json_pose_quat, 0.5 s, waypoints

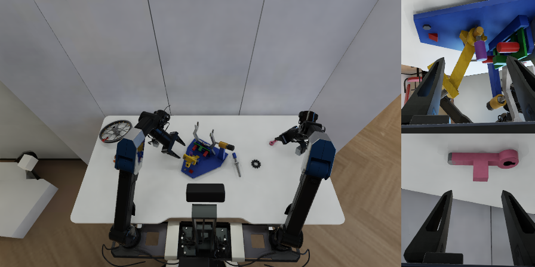R 467 -387 58, 46 29 -84, -55 83 -1, 52. L 359 118 87, -13 -62 -77, 95 -30 9, 67. Camera -139 4 951, 57 2 -82, 2 -100 -1
{"right": {"position": [0.467, -0.387, 0.058], "rotation": [0.275, -0.278, 0.917, 0.077], "gripper": 0.052}, "left": {"position": [0.359, 0.118, 0.087], "rotation": [0.232, 0.768, 0.543, -0.247], "gripper": 0.067}}

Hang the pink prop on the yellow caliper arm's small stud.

{"right": {"position": [0.474, -0.377, 0.023], "rotation": [0.272, -0.283, 0.916, 0.081], "gripper": 0.032}, "left": {"position": [0.351, 0.181, 0.120], "rotation": [0.172, 0.901, 0.396, -0.034], "gripper": 0.097}}
